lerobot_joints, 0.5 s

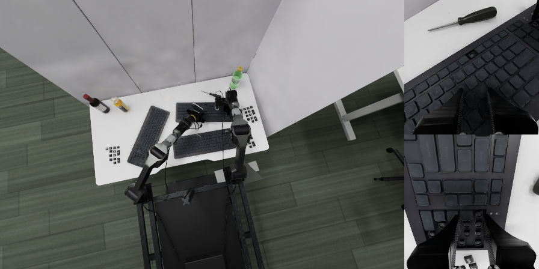R joints -5 132 -101 -3 64 -83, 452 -353 35, -1 0 -100, 98 -19 -1, 30. L joints -48 149 -123 4 24 -1, 457 -166 25, 47 -48 -75, -72 -70 0, 31. Camera 49 -102 1230, 20 -4 -98, -19 -98 0
{"right_j1.pos": -5.1, "right_j2.pos": 132.0, "right_j3.pos": -101.3, "right_j4.pos": -3.2, "right_j5.pos": 64.3, "right_j6.pos": -82.6, "right_grip.pos": 31, "left_j1.pos": -47.6, "left_j2.pos": 149.2, "left_j3.pos": -123.3, "left_j4.pos": 3.6, "left_j5.pos": 24.3, "left_j6.pos": -1.2, "left_grip.pos": 32}

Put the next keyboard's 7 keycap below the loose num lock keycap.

{"right_j1.pos": -5.0, "right_j2.pos": 132.9, "right_j3.pos": -99.8, "right_j4.pos": -3.6, "right_j5.pos": 63.6, "right_j6.pos": -82.6, "right_grip.pos": 31, "left_j1.pos": -47.6, "left_j2.pos": 149.7, "left_j3.pos": -123.1, "left_j4.pos": 4.0, "left_j5.pos": 25.0, "left_j6.pos": -1.4, "left_grip.pos": 32}
